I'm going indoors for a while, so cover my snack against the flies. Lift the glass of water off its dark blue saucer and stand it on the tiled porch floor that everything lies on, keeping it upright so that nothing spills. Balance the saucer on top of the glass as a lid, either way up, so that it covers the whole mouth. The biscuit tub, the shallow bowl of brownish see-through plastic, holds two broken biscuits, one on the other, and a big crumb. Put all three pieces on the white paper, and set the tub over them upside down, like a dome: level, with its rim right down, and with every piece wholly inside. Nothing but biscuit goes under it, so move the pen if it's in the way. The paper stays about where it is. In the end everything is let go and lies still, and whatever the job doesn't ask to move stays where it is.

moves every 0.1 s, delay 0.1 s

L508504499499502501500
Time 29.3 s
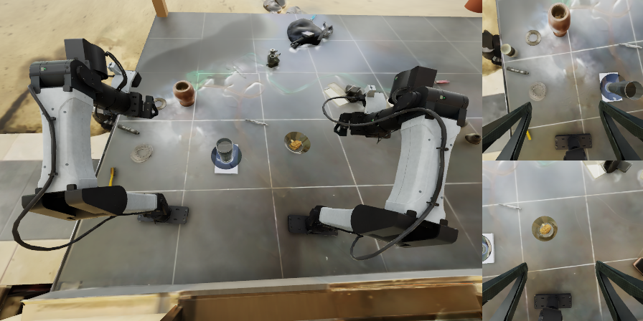C564 R595616335503589545600499495098 L421612351504587549600500491098

L516508498498505501500
L535517495495510502500
L548521493494514503500
L559525490493516504500
L561526490493516505500
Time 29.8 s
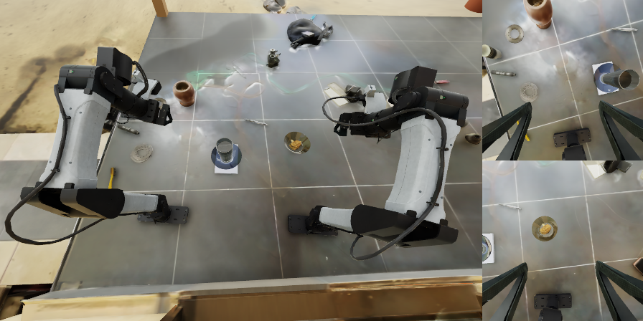C564 R595616335503589545600499495098 L434620349509591540597501475098

L561529490492516506500
L561532492491515506500
L561533492491515506500
L562532492491515505500
L557529492492514505500
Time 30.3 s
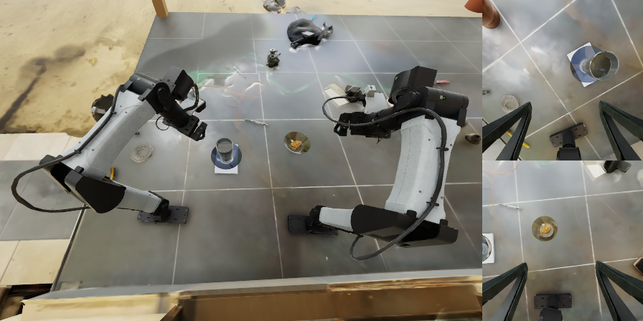C564 R595616335503589545600499495098 L462633344511596524586503449098

L552526494493513504500
L544517497496511502500
L539509500498509500500
L531500502500507498500
L525497502501505497500
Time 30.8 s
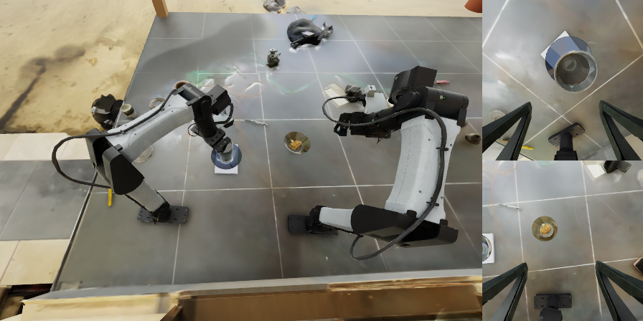C564 R595616335503589545600499495098 L478645340506599511575502434098

L517494503502503497500
L513492504502502497500
L511491504503501497500
L509491504503501497500
L509491503502501497500
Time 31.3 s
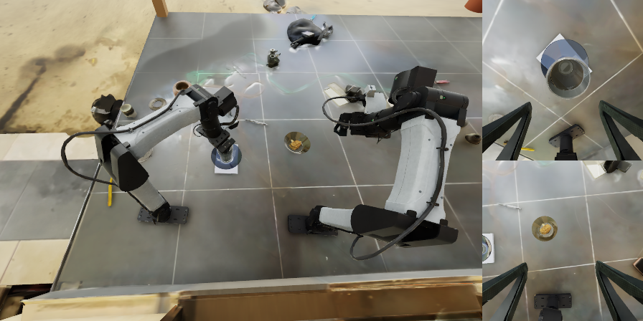C564 R595616335503589545600499495098 L482647339506599509573502432098

L509491503502501497500
L507493502502500497500
L504497501
L502499500
hold
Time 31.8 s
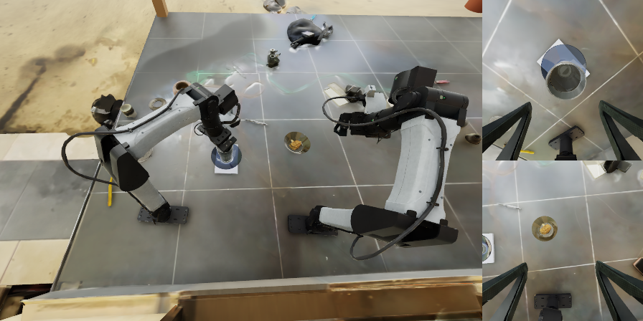C564 R595616335503589545600499495098 L484645340508599511573502431098

hold
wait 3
L504507503497501502500
L507514506495501505500
L509527508492501508500
L508536507491501509500
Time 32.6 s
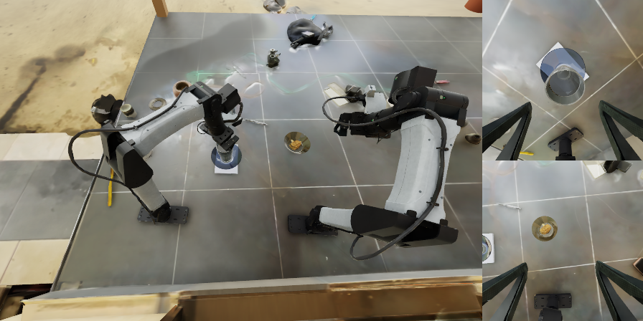C564 R595616335503589545600499495098 L487647342507599509573502431098

L504537504494501506500
L500535501497501503500
L497528497498501502500
L492526492496501504500
L492518492496500504500
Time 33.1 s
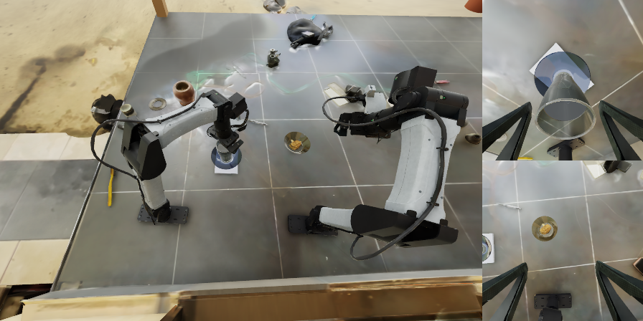C564 R595616335503589545600499495098 L490658345503600506573502431098

L492514493497500504500
L493511493497501503500
L493511493497501503500
L493510493497501503500
L493510493497500503500
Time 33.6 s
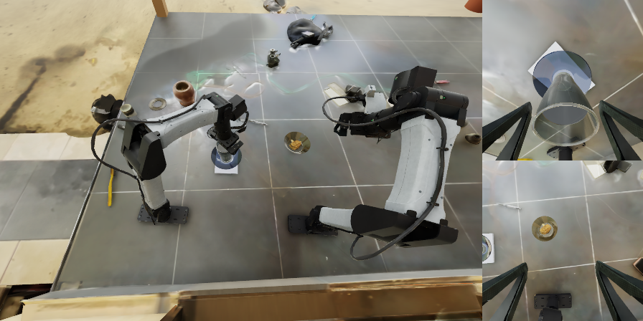C564 R595616335503589545600499495098 L490661345503600505573502431098

L495507495498500503500
L497503497
L498502499
L498502499
L498502499
L498501500
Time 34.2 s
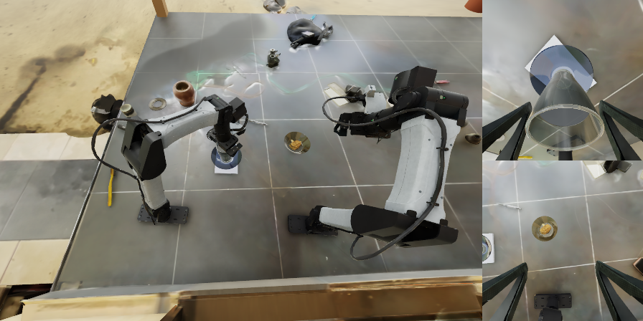C564 R595616335503589545600499495098 L489662343501600503572502431098

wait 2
L500500501500500500492
L500500500500500500492
L500500500500500500484
L500500500500500500484
L500501500500500500484
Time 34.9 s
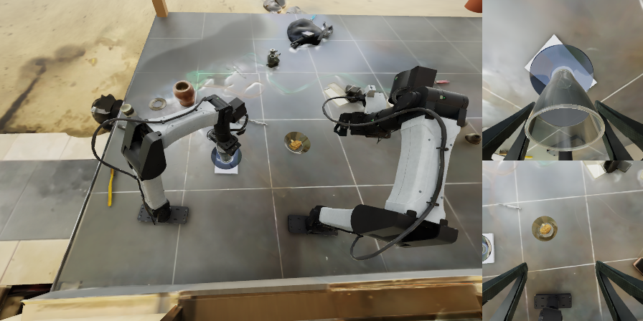C564 R595616335503589545600499495098 L489662343501600503572502431081

L500500500500500500484
L500500500499500500484
L500501500499500500484
L500500501500500500492
L500500501500500500492
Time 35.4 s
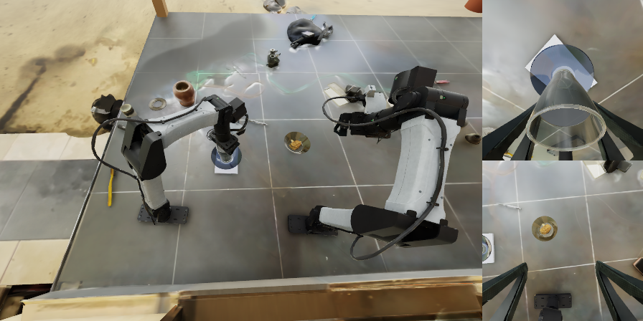C564 R595616335503589545600499495098 L488662343500600503572502431071

L500500501500500500492
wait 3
L503496504501500498490
L506491507503500497490
L506482507503500497490
L506473506503500497490
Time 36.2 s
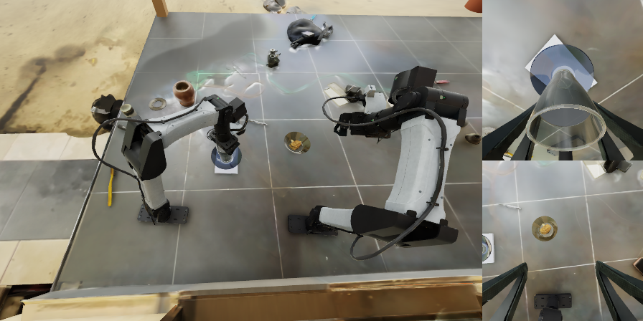C564 R595616335503589545600499495098 L488662343500600503572502431071

L505464506504500496490
L506457507506500494490
L508459509507500493490
L507465508507500493490
L506472507506500494490
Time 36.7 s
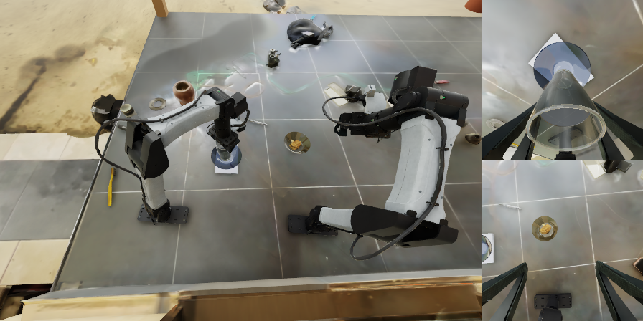C564 R595616335503589545600499495098 L488656343498600501572502431071

L506477506506500494490
L506479507506500494490
L506480507506500494490
L505480506506500494490
L505480506506500494490
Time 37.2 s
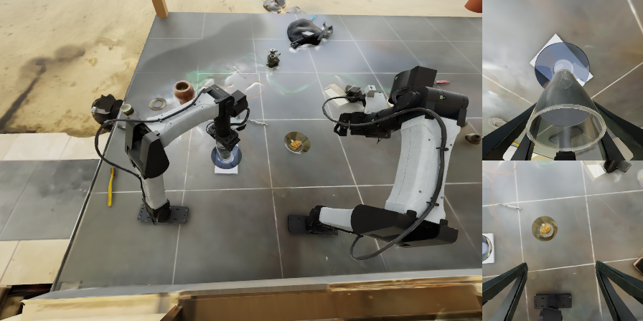C564 R595616335503589545600499495098 L488655343498600501572502431071

L504482505505500495490
L503484503504500496490
L502487501503500496490
L500489500503500497490
L500492499
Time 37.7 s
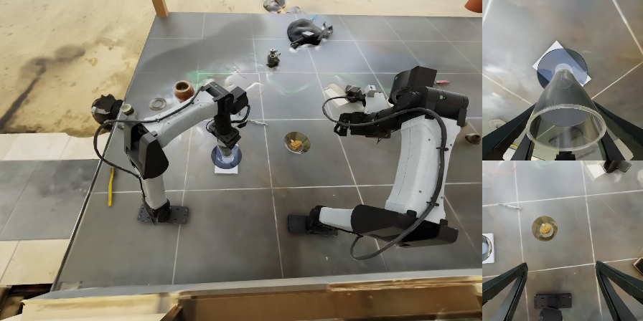C564 R595616335503589545600499495098 L489651344501600504572502431071

L500496500
hold
L500503500
L500503500
L500503500
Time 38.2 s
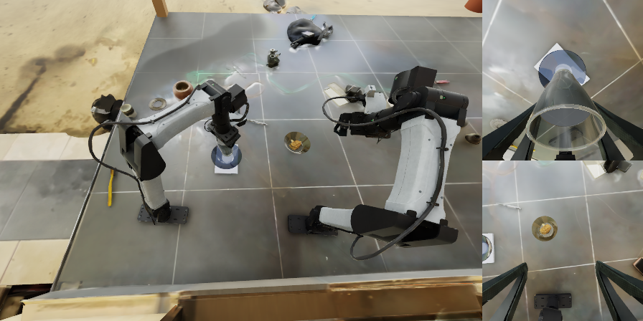C564 R595616335503589545600499495098 L489649344503600506572502431071

L500503499
L500503499
L499503499
L499503500
L499503499
L499503499
L491503503499497501490
L482503506498494501490
L467503512498489501490
L454501518499485501490
L447498521500482501490
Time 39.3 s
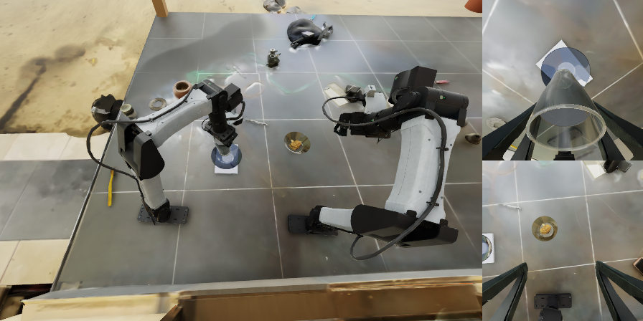C564 R595616335503589545600499495098 L484651347503600504577500436071

L447496521500482501490
L448497520500483501490
L448499519499483501490
L447500517499483501490
L447499517499483501490
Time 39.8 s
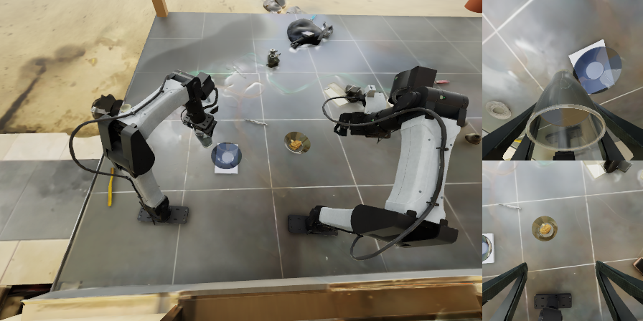C564 R595616335503589545600499495098 L463650358502600504591500458071

L447499516498483502490
L448499516498484502490
L451501518499484501490
L454503522499483501490
L465515519499488501490
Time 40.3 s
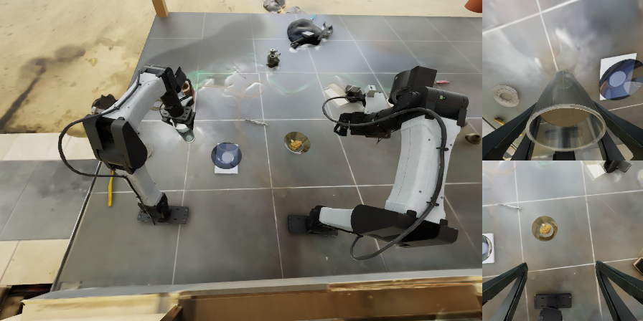C564 R595616335503589545600499495098 L442650365501600503598500482071

L475526515498492501490
L487533508497497501490
L493539499494499502490
L496537495493499502490
L496531496494499501490
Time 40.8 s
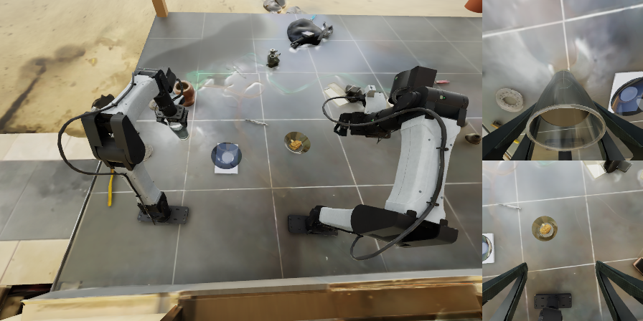C564 R595616335503589545600499495098 L435655370500600507600501490071

L496525496495500501490
L497523497495500501490
L496519496495500501490
L496516497495500501490
L496514497495500501490
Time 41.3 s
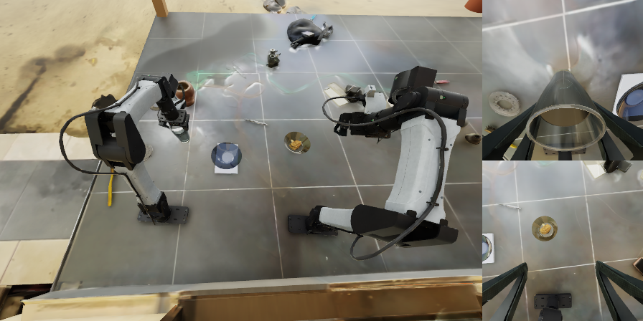C564 R595616335503589545600499495098 L435661370500600506600501490071

L496513497496499501490
L496513497496499501490
L496513497495499501490
L496511497496500501490
L497507498
L498502498
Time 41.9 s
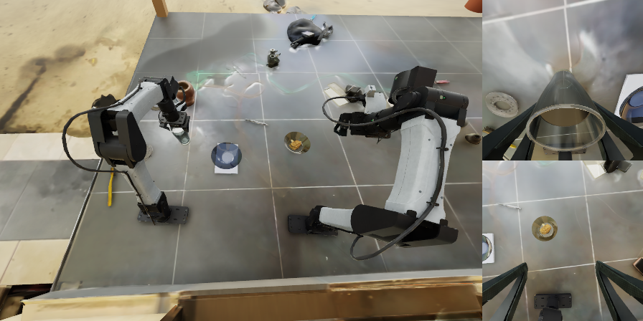C564 R595616335503589545600499495098 L434665370499600503600501491071

hold
hold
L500501499499500500528
L500501499499500501528
L500500499499500500517
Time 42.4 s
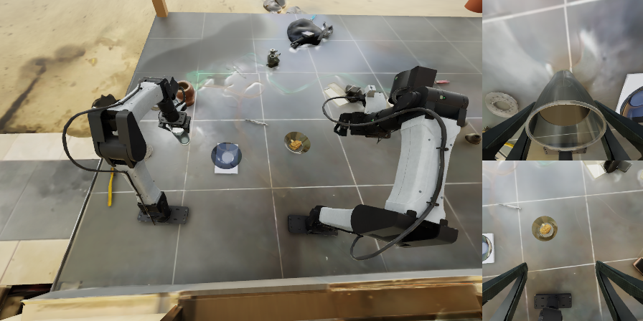C564 R595616335503589545600499495098 L434665370500600503600501490089

hold
hold
hold
hold
hold
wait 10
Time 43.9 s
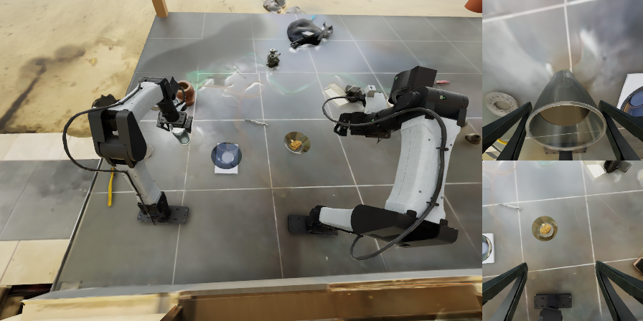C564 R595616335503589545600499495098 L434665370500600502600501490097

hold
L500494505503500500500
L501488510505500500500
L501474508505500500500
L500462504504500500500
L502458499504500501500
L505458497505501501500
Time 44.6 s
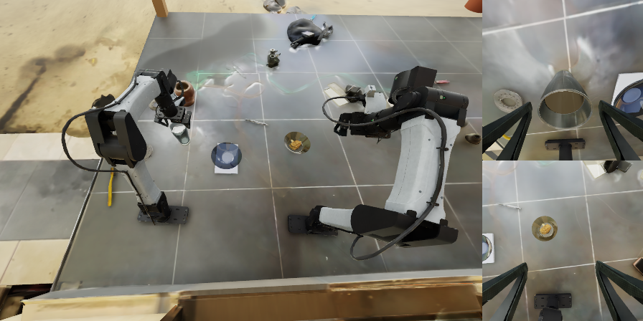C564 R595616335503589545600499495098 L434657371500600505600501490097

L518471486507506505500
L529481478510511508500
L546490461513517513500
L553498451514519516500
L554505447515521519460
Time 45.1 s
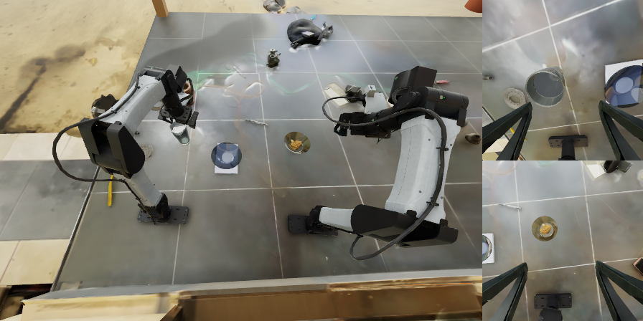C564 R595616335503589545600499495098 L446649364494599515596510476097

L551509449516521522460
L546515453519522526460
L543519457522524528469
L541520460525525529480
L541519463527526530495
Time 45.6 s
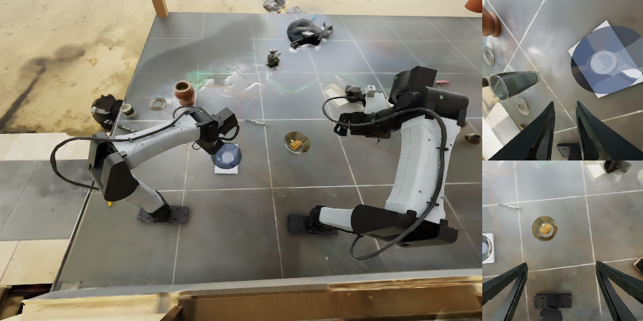C564 R595616335503589545600499495098 L473655341479589540572542444030

L539521467526525529500
L538521470526525527500
L531516477524522523500
L527513481522521520500
L519517490517513511500
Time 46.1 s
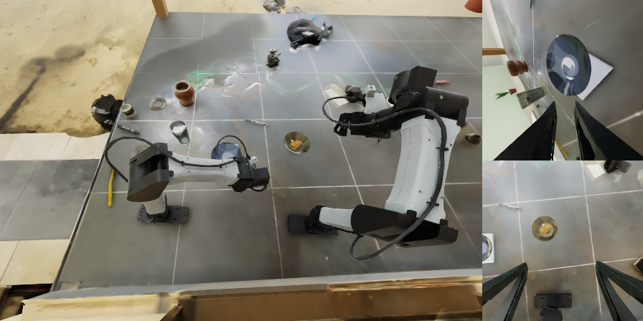C564 R595616335503589545600499495098 L491667325473565571526576440028

L514521494512508505500
L506518499508503501500
L499515499506502501500
L496509498505501501500
L494505497504501502500
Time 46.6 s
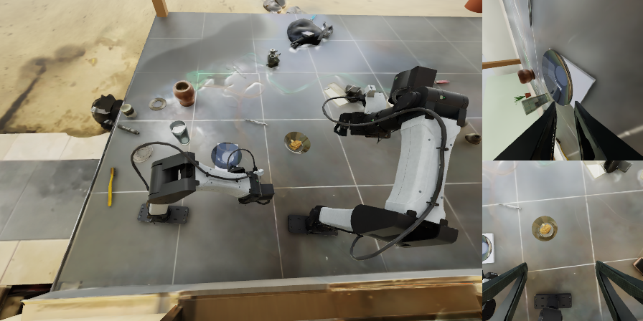C564 R595616335503589545600499495098 L496674323475557579516582446028

L494504497504502501500
L495503497504502501500
L494502497503502502500
L495501497503502501500
L497501498
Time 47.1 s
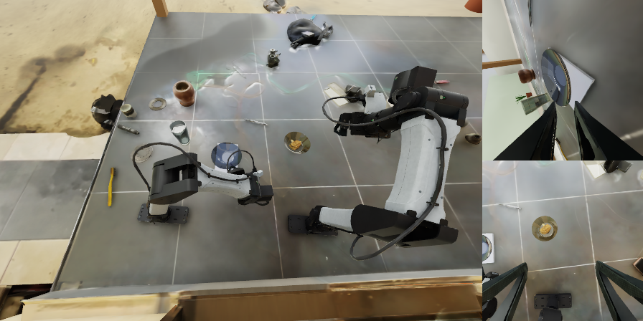C564 R595616335503589545600499495098 L496675323475555580515583447028

L498499499
L499498500
L500498500
L501498500
L501498499
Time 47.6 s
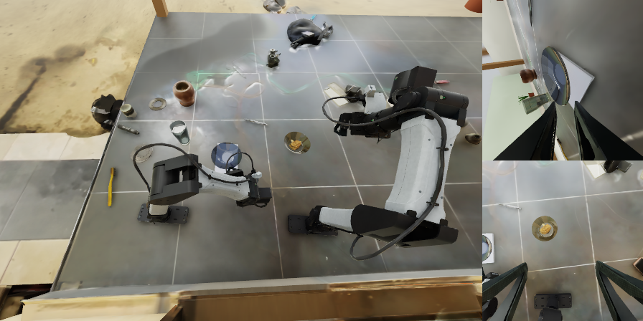C564 R595616335503589545600499495098 L495676323475553581514585449028

L501498499
L500498500
L500498500
L500498500
L500498500
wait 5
L497507506
L495514512
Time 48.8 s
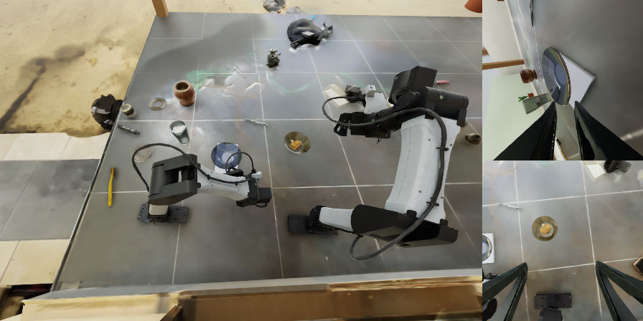C564 R595616335503589545600499495098 L495676323476553581515585449028

L492518518
L488518524499500505500
L488514522499500506500
L489511518500501507500
L493507512500501507500
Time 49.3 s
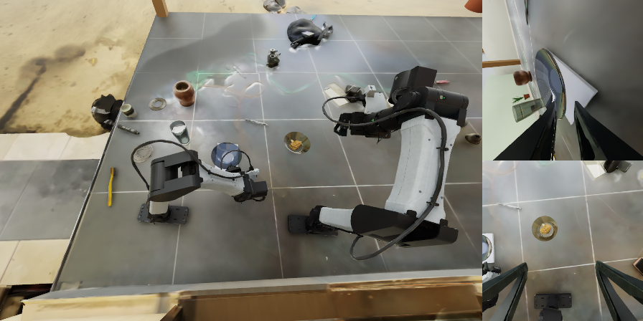C564 R595616335503589545600499495098 L494682328478555581519584448028

L494504508500501506500
L495503506500500505500
L495503505500500504500
L495503505500500504500
L495503505500500504500
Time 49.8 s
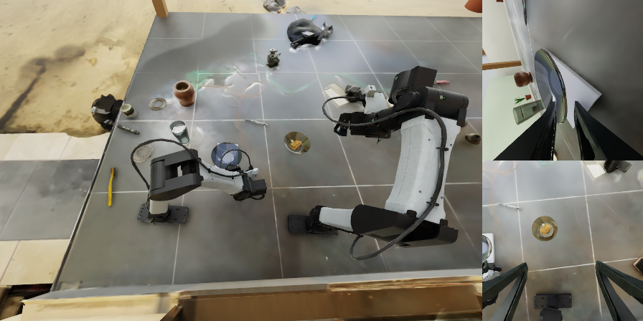C564 R595616335503589545600499495098 L493683330478554581516584448028

L496503504500500503500
L498503502
L499503501
L499503500
L499503500
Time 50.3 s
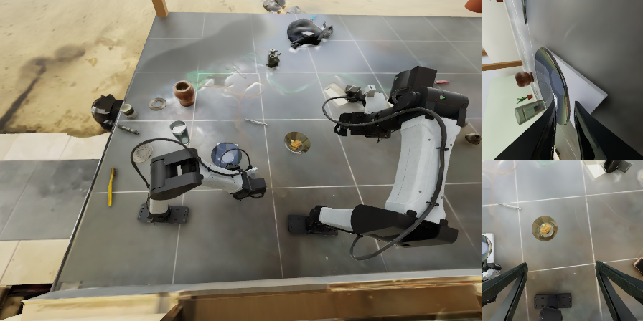C564 R595616335503589545600499495098 L492682331477554581515584448028

L499503500
L499503500
hold
hold
hold
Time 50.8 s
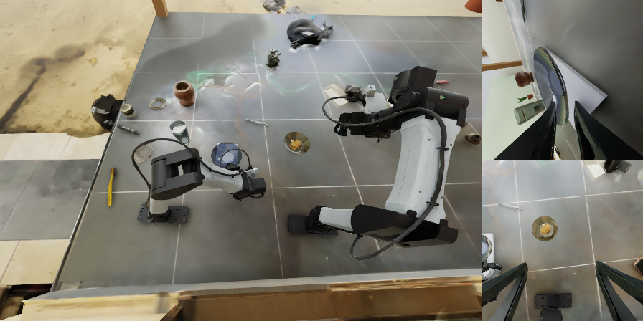C564 R595616335503589545600499495098 L492683331477554581514584448028

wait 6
L500500500500499500473
L500500500500499500473
L501499500500500500492
L502500500
hold
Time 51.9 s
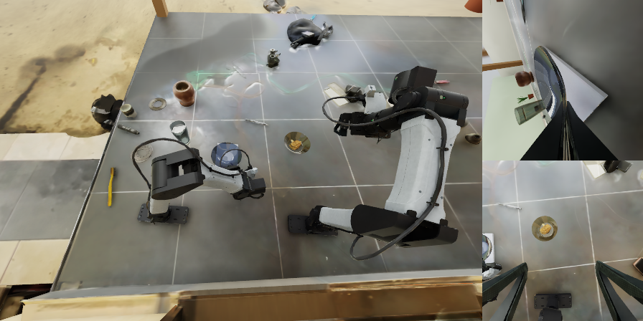C564 R595616335503589545600499495098 L492683331476553581514585449003

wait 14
L501489499
L501478499
L502455500501500499498
L503433501504500497498
L508415504507500493498
L510409506510501490498
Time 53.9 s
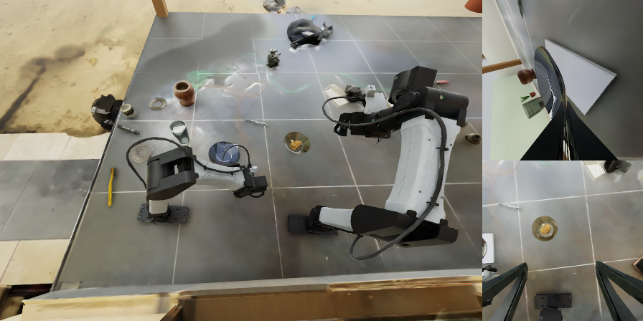C564 R595616335503589545600499495098 L490674329471556577507582443003

L508420506510501491498
L505431505510501493498
L503447504509501494498
L502456504509501494498
L501466504509501494498
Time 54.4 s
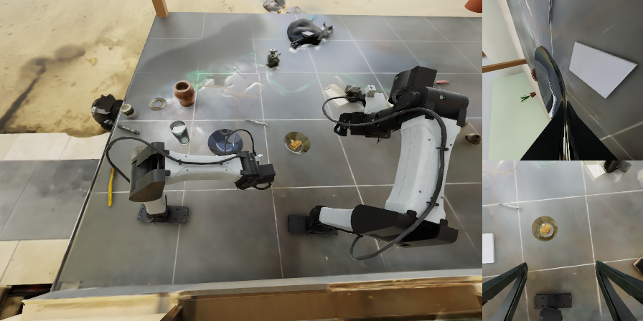C564 R595616335503589545600499495098 L493653330473556578510582444003

L501471504509501494498
L500474504509501495498
L500475504509501495498
L500475503509501495498
L500475503509501495498
L500478504508500495498
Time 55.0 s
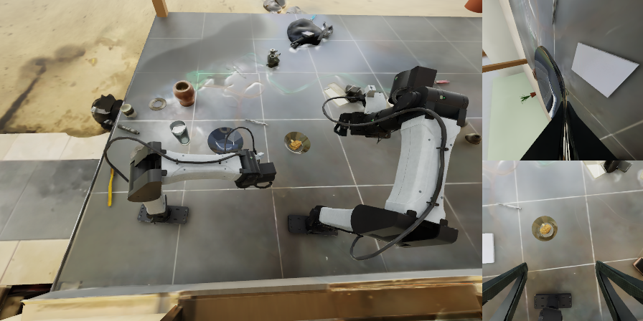C564 R595616335503589545600499495098 L493649330473555579511583445003

L500484504507500496498
L500493502504500499498
hold
hold
L500502499
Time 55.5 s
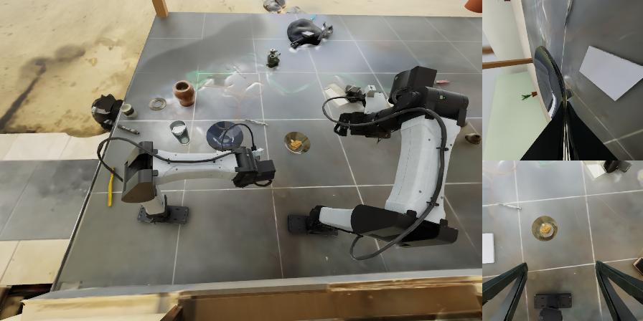C564 R595616335503589545600499495098 L493644332475551582515586451003

L500502499
L500502499
L500502499
L500502499
L500502499
L500502499
L500502499
L492502504499497500498
L483502509499494500498
L469502518500488500498
L455502525500483500498
L446502528500480500498
L446502527500480499498
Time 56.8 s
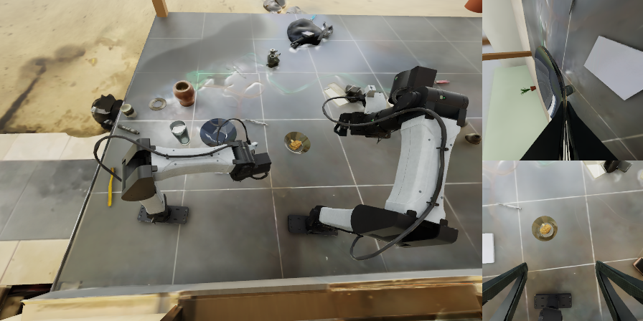C564 R595616335503589545600499495098 L485644337466551579519586453003

L447503526500480499498
L447503526499480499498
L447504525499480500498
L447504524499480500498
L448505523499481500498
